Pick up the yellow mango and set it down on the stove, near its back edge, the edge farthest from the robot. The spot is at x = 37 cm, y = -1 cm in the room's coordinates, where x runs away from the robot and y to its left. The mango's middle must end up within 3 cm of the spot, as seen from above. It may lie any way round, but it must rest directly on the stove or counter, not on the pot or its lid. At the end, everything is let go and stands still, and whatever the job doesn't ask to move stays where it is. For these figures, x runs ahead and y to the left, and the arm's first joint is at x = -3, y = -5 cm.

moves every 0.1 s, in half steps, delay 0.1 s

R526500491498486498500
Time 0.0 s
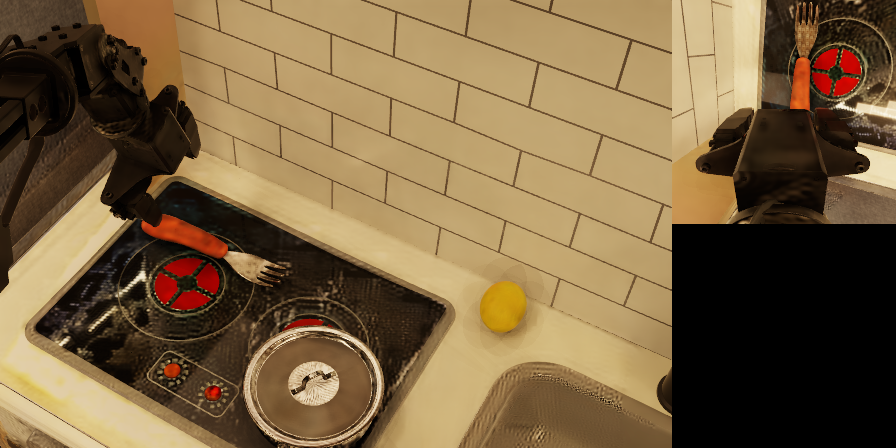C550 R471631372518595525542470585052

R551496486496470494500
R571494479496470492500
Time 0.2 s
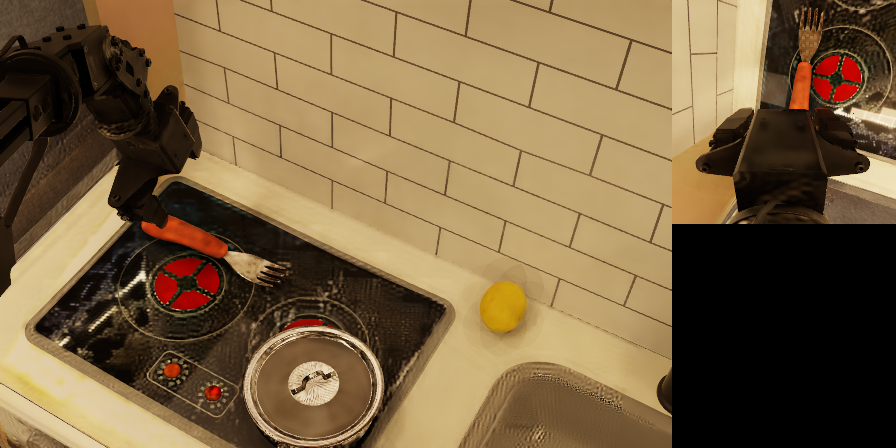C550 R473631371518595524533471590052

R577494478498472494500
R573496479496470494500
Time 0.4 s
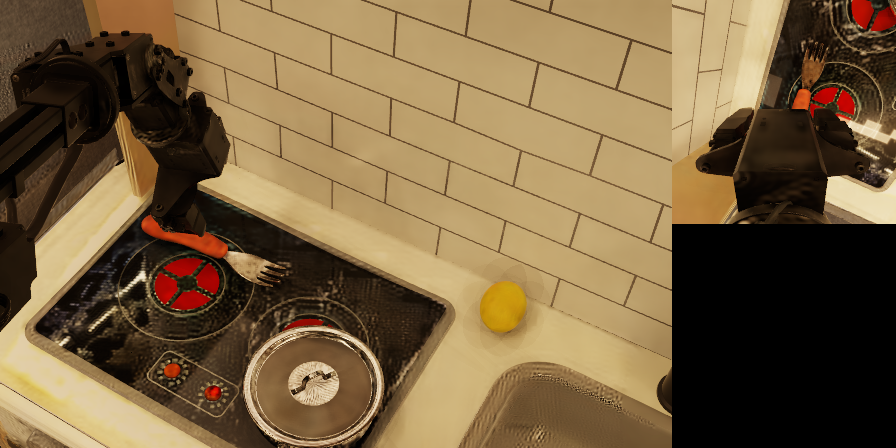C550 R479631369517596524520473594052

R573496479496472494500
R573496477496472494500
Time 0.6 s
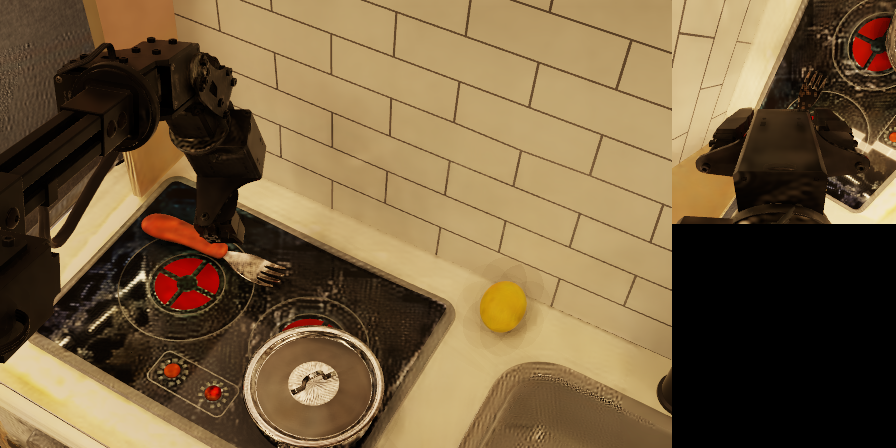C550 R485630366516596523507475597052

R575496477496472494500
R575496477496470492500
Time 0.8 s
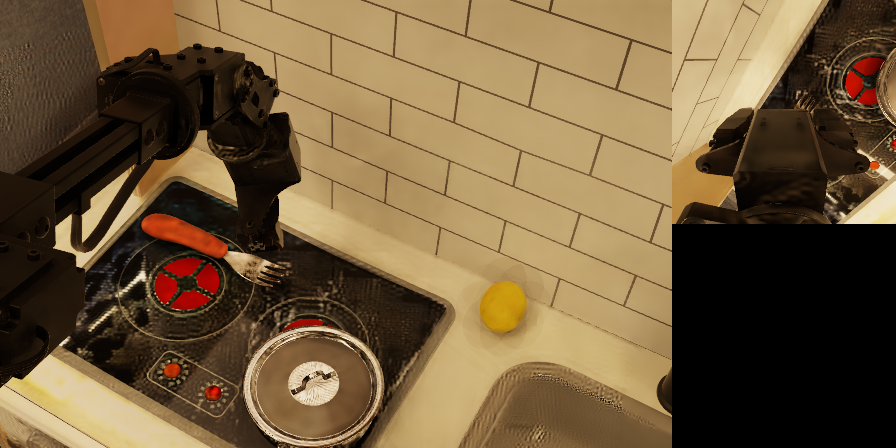C550 R491630364515596523494477597052

R575498477496470492500
R573500475494472494500
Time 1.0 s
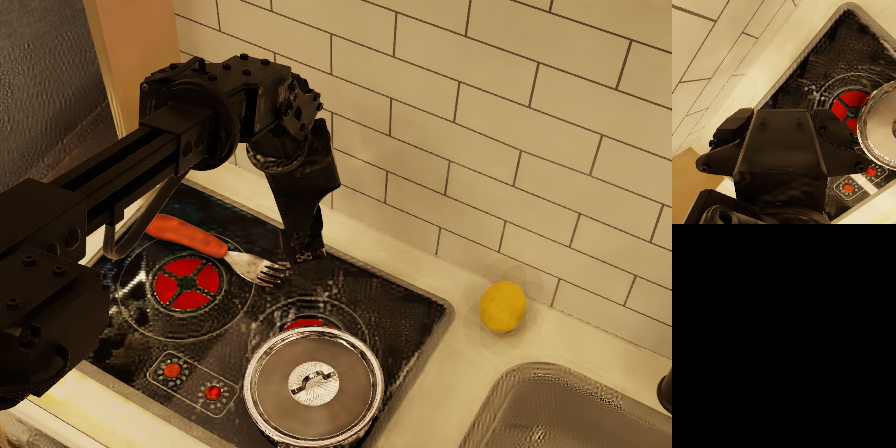C550 R499630361514596523477480595052

R573500477496472494500
R575504477496472494500
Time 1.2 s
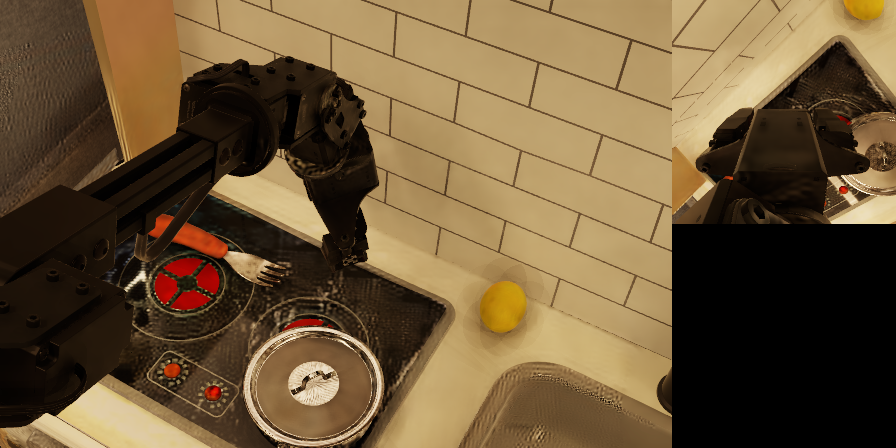C550 R504629359514596523468482593052

R573508475494470494500
R573508475492470494500
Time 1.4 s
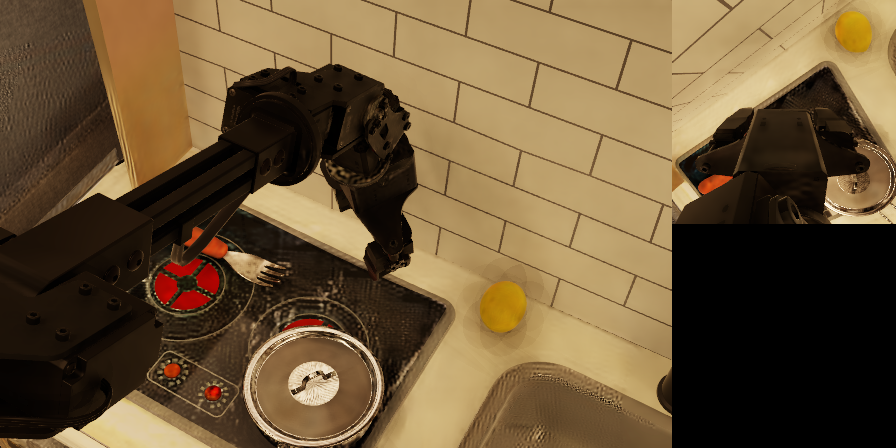C550 R512629357513596523453486587052

R573510475492472494500
R573512477494472494500
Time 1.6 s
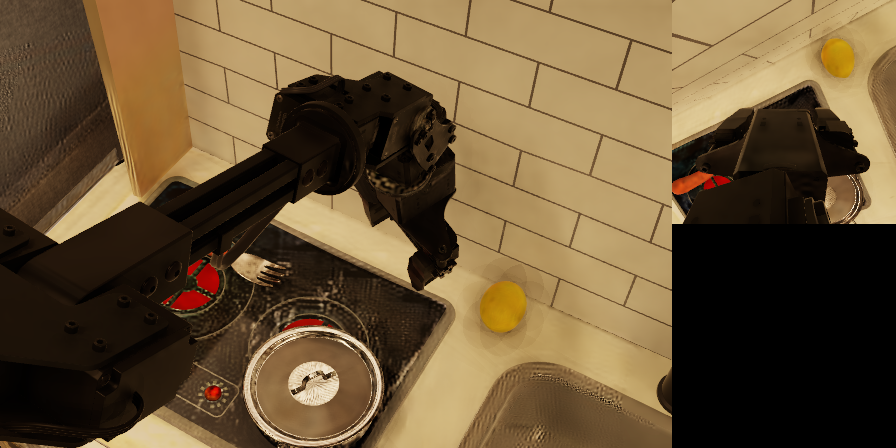C550 R517629355513597522445489583052

R567514477494472496500
R547512484496484498500
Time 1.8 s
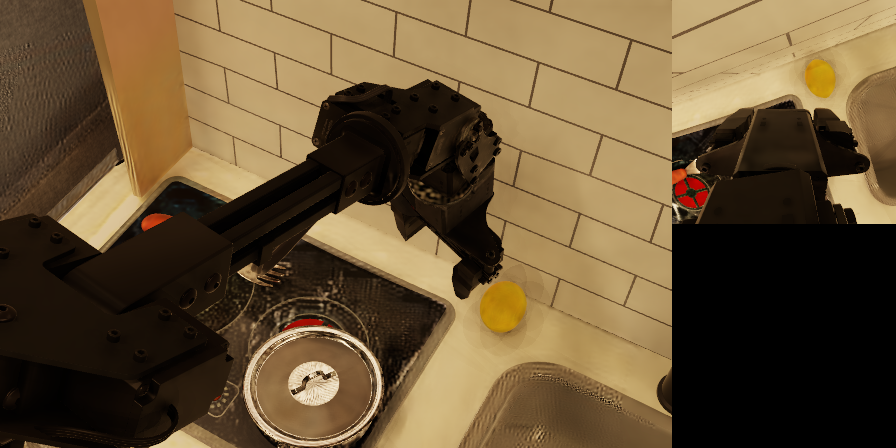C550 R524630352512597521433493574052

R539514486496488498500
R536514488496484496500
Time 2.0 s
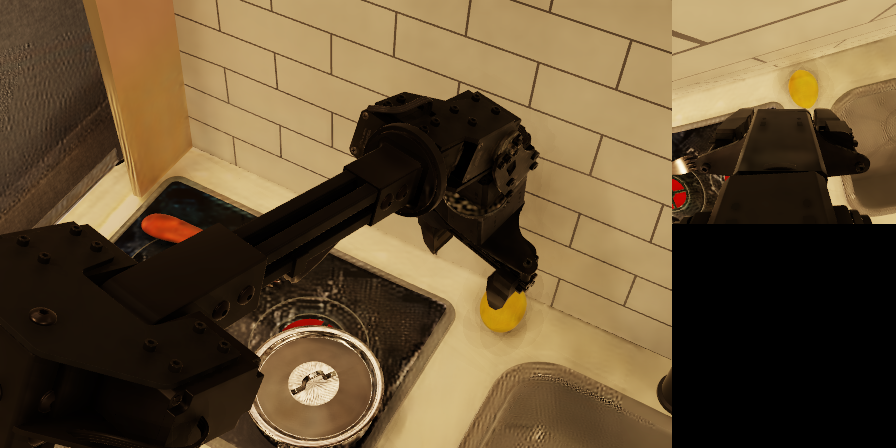C550 R527631351512597520430494572052

R534512490498486496500
R530512489498490498500
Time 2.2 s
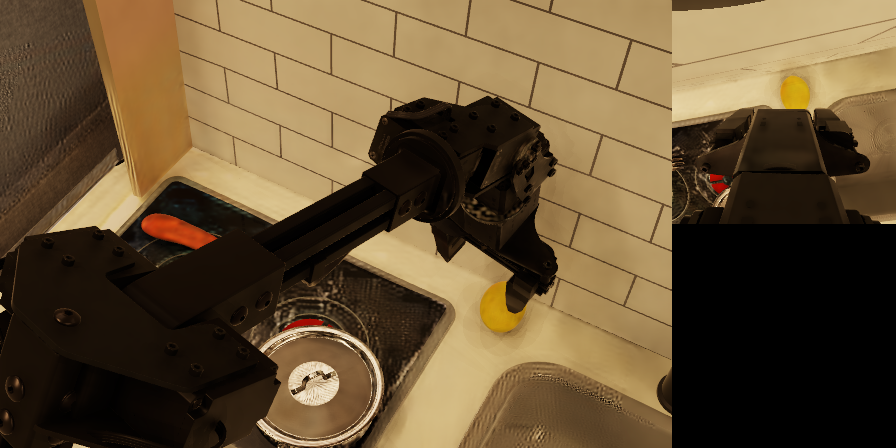C550 R530631350512597520426496567052

R522508493498494500500
R514512497498492498500
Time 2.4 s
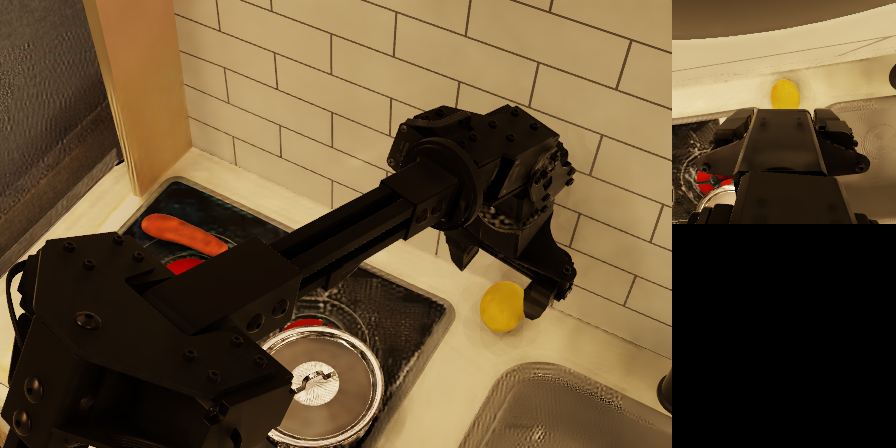C550 R532632349512597519423497564052

R506516504498488498500
R504520506498486498500
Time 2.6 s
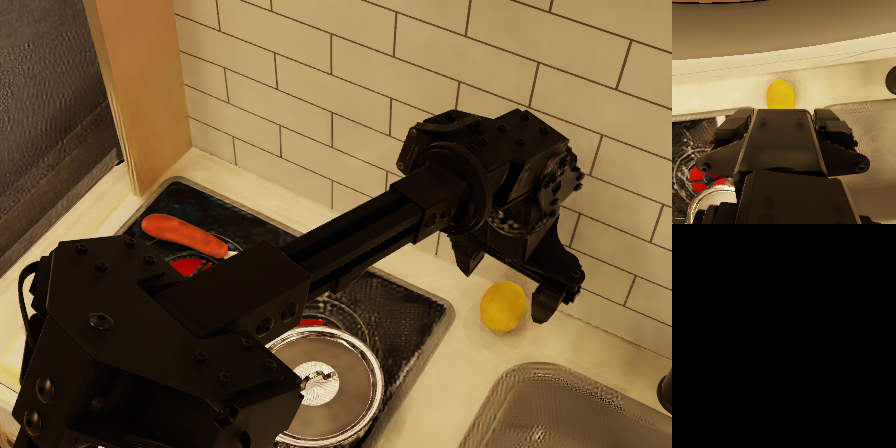C550 R533633348511598518420498560052

R506520506498486496500
R506520506498488496500
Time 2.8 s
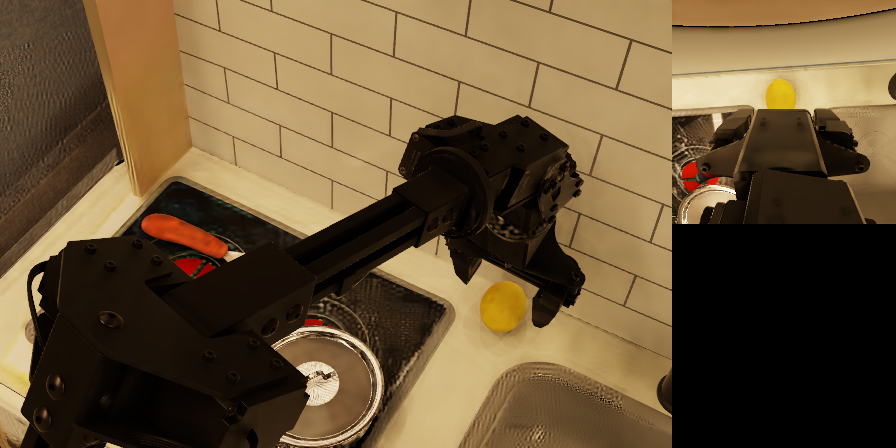C550 R533635348510598517417499556052

R504514506498492496500
R504510504
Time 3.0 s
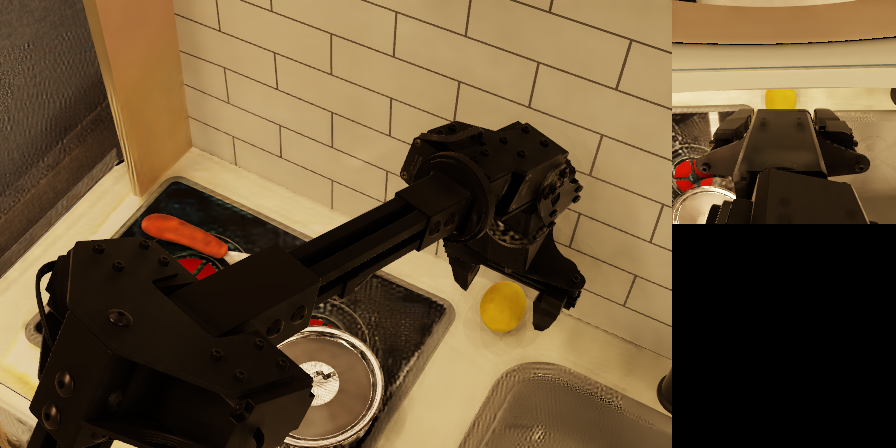C550 R533636348510598517416499554052

R504504506
R504504506
